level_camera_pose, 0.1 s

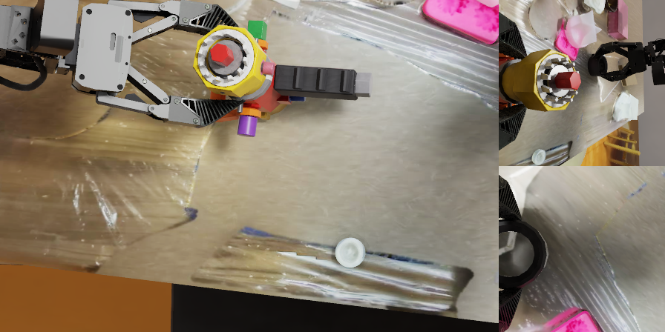R 145 892 184, -21 97 -13, -55 -1 83, 75. L -210 793 165, 86 51 -8, -10 1 -99, 57. Camera 901, -25 96 9, 97 25 0
R536723296479597487445499583075 L448698291586551492490501401057

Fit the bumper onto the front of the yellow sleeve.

R535716296478597487445499584035 L448698291586551491490501401016
